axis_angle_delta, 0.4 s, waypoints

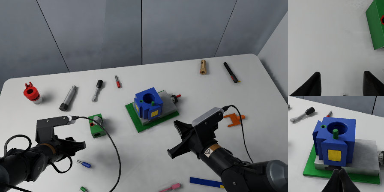R 256 -89 157, 83 37 -42, 41 -91 1, 0. L 267 264 91, 50 -8 -86, -1 -100 9, 44. Camera 10 48 710, 55 -8 -83, -14 -99 0

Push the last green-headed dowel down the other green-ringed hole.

right position: 0.0 0.0 0.0
left position: -6.0 3.1 -1.8; rotation: -0.14 0.73 0.67 30.5; gripper: 4.4
